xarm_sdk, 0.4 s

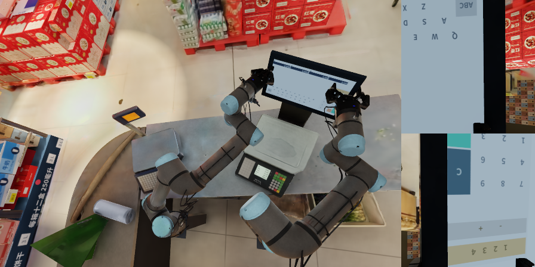R 664 -581 555, 96 -16 -24, 19 98 11, 88. L 776 -286 557, 76 -61 -24, 61 79 -8, 0. Camera 144 -199 1398, 33 25 -91, 9 -97 -24
right.set_servo_cartesian([663.6, -580.6, 554.6, 156.4, 74.6, 146.2])
right.set_gripper_position(850)
left.set_servo_cartesian([776.3, -286.3, 557.1, -162.3, 75.4, 159.3])
left.set_gripper_position(0)

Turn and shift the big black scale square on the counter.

right.set_servo_cartesian([670.1, -583.6, 553.8, 156.5, 74.2, 146.6])
right.set_gripper_position(845)
left.set_servo_cartesian([784.2, -284.2, 555.4, -162.8, 74.9, 159.5])
